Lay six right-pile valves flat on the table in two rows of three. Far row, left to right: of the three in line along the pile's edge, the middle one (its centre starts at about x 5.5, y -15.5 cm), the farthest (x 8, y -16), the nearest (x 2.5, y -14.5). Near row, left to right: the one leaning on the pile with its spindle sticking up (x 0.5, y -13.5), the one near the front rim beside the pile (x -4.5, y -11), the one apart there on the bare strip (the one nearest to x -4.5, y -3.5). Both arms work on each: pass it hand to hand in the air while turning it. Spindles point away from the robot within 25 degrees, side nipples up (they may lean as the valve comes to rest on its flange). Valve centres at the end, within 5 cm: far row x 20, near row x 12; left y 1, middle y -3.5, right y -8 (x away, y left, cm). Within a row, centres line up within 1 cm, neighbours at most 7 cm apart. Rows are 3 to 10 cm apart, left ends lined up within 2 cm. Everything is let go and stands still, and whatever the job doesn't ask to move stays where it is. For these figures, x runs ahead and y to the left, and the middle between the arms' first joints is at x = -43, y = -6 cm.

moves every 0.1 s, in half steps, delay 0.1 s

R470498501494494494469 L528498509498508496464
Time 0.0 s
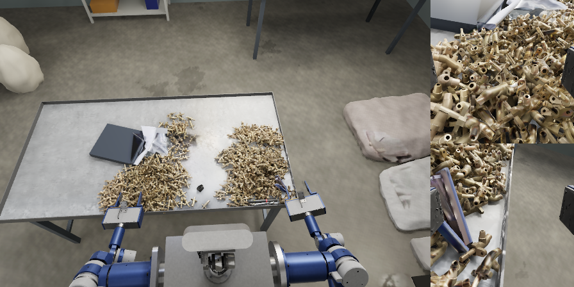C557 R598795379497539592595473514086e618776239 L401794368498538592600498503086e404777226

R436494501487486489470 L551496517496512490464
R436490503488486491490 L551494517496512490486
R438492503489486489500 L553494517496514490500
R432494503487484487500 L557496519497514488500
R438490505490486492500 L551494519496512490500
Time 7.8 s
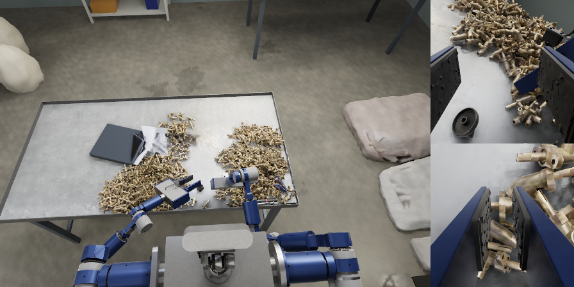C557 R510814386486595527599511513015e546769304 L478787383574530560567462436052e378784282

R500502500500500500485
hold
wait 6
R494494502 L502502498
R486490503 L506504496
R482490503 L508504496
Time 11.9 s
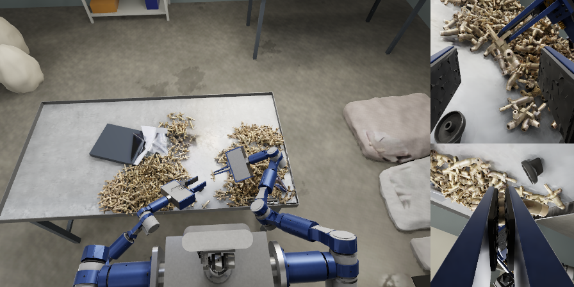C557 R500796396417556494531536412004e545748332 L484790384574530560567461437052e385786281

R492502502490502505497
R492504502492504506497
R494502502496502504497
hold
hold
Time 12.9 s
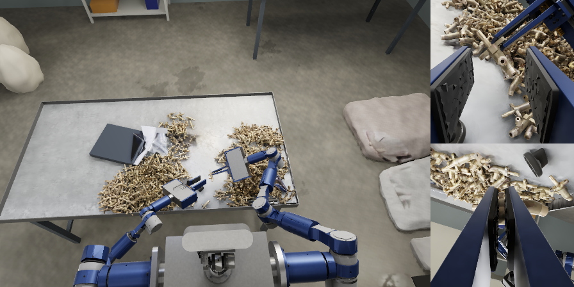C557 R498797396415552492528531409004e547748334 L487791386573529561568463436030e389787282

L519506515
L517506515502498500500
L515504513
L514504509
L510502508
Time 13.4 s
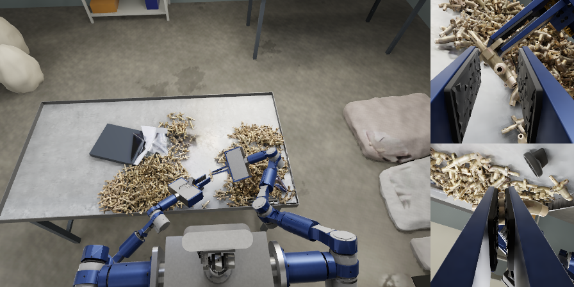C557 R498796396415552492528531409004e547748334 L492793389572529563569465437024e396789283

L508502506
L508502506
L508502506
L508502506
L506500504
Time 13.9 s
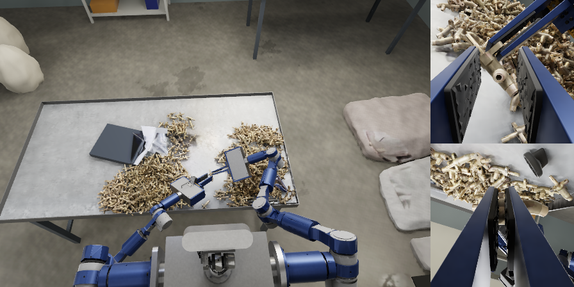C557 R498796396415552492528531409004e547748334 L494794391572529563569465437024e398789284

L502500502500500502477
L500500502500500500477
L500500500500500500493
L500500500500500500493
L500498500500500500493
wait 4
R500500500500500500514
R500500500500500500510
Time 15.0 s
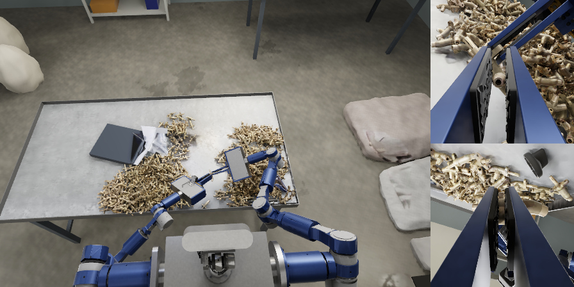C557 R498797396415552492528531409007e547748334 L495794392572529563569466437008e398789285

hold
hold
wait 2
R518490501498502496500
R538480502498502494500
R536486502499502486500 L487506511493498514493
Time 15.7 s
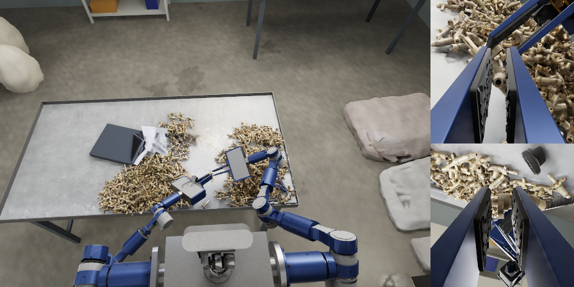C557 R500795396415552492528530409014e547747334 L495794392572529563569466437008e399789286

R528496501495504480500 L477512521487498529493
R520500499495506474500 L473510523486500533493
R516506497496508468500 L471510525486500531493
R514508497496510468500 L471512523484500531493
R516508497496510468500 L473508525484500533493
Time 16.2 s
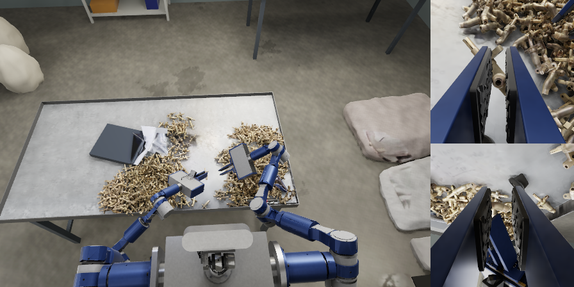C557 R508795396430571494528519406014e544744333 L488798397560554559577478441008e400785300

R514508497496508468540 L473510525484500533493
R514506499496508468540 L471510525484502531493
R516506499498510468520 L471510523482502531493
R516508499498510468500 L473510523482502531493
R514508497497510470500 L473510523484504531493
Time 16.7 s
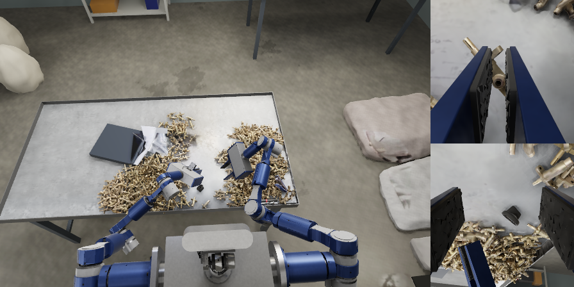C557 R513797396454589496522507403055e538741330 L480802403540579547581493442008e404773320

R516506497500512468500 L473510523482504531493
R516506497502512468500 L477522519485502525493
R516506499502510468500 L481532517489502519493
R514506499501510472500 L489536511493502512493
R510506496501508478500 L498534504
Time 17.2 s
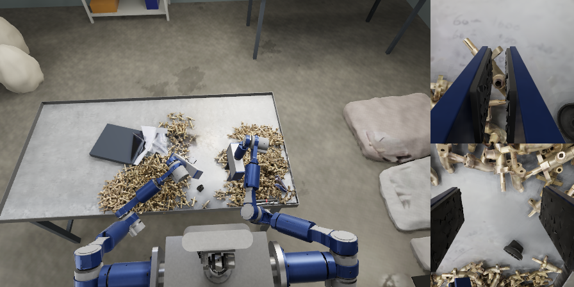C557 R517799395483598500512502401056e535738327 L473808408521591535580504440008e410762333

R508504498501506482500 L498530500498500502493
R506502500501504488500 L498518502
R502500500502454496500 L500508502
R500500500504406498500 Le510506495
R500500500508396498500 Le508506494
